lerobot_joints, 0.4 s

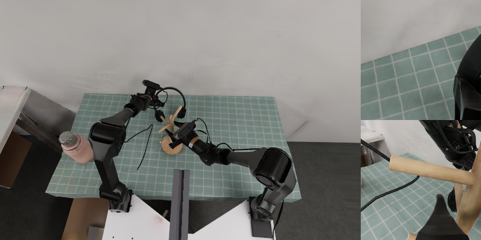R joints 59 98 -45 14 -37 -9, 280 92 238, 62 73 -27, 76 -65 1, 46. L joints -13 109 -70 5 13 4, 490 201 154, 65 -12 -75, -31 -94 -12, 10. Camera -130 31 1024, 50 3 -87, 6 -100 0
{"right_j1.pos": 58.8, "right_j2.pos": 98.2, "right_j3.pos": -45.3, "right_j4.pos": 14.0, "right_j5.pos": -37.4, "right_j6.pos": -8.9, "right_grip.pos": 46, "left_j1.pos": -12.8, "left_j2.pos": 108.9, "left_j3.pos": -70.2, "left_j4.pos": 5.1, "left_j5.pos": 13.3, "left_j6.pos": 4.4, "left_grip.pos": 10}

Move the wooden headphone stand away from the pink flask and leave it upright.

{"right_j1.pos": 57.9, "right_j2.pos": 98.6, "right_j3.pos": -45.8, "right_j4.pos": 12.4, "right_j5.pos": -36.8, "right_j6.pos": -7.6, "right_grip.pos": 0, "left_j1.pos": -12.8, "left_j2.pos": 108.9, "left_j3.pos": -70.2, "left_j4.pos": 5.1, "left_j5.pos": 13.3, "left_j6.pos": 4.4, "left_grip.pos": 0}
